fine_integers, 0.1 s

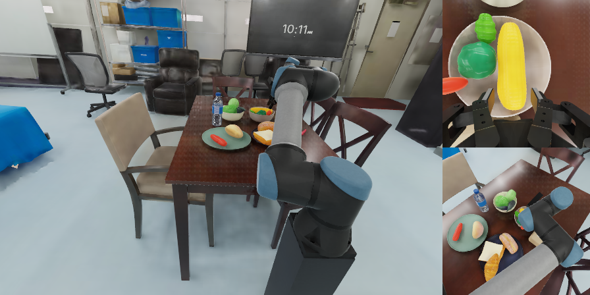R 914 -38 107, 13 28 -95, 99 -3 12, 50. Camera -387 317 502, 87 -3 -49, -1 -100 5
91365,-3801,10722,-21313,-21031,-4435,5011

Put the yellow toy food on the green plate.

91361,-3788,10678,-21280,-21048,-4450,5128
